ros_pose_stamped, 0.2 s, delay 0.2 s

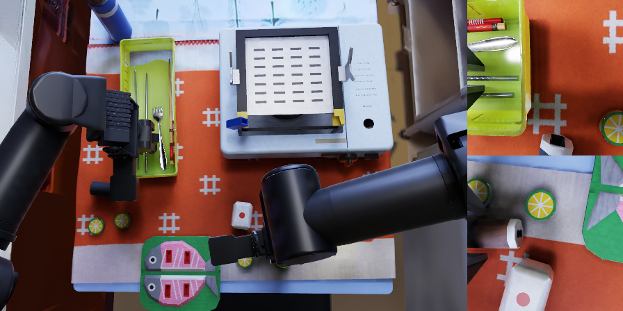R 215 -59 23, 0 0 -100, 98 18 0, 41. L 403 221 16, 0 0 -100, -4 100 0, 15. Camera 230 11 843, 19 2 -98, 1 -100 -2
right_pose: {position: {x: 0.2151, y: -0.0587, z: 0.0231}, orientation: {x: -0.642, y: -0.767, z: -0.001, w: 0.001}}
right_gripper: {position: 0.0415}
left_pose: {position: {x: 0.4035, y: 0.2206, z: 0.0155}, orientation: {x: -0.021, y: 1.000, z: -0.001, w: 0.001}}
left_gripper: {position: 0.0151}

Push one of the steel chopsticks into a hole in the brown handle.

right_pose: {position: {x: 0.2152, y: -0.0590, z: 0.0202}, orientation: {x: -0.642, y: -0.767, z: -0.001, w: 0.001}}
right_gripper: {position: 0.0000}
left_pose: {position: {x: 0.4035, y: 0.2208, z: 0.0147}, orientation: {x: -0.021, y: 1.000, z: -0.001, w: 0.002}}
left_gripper: {position: 0.0000}
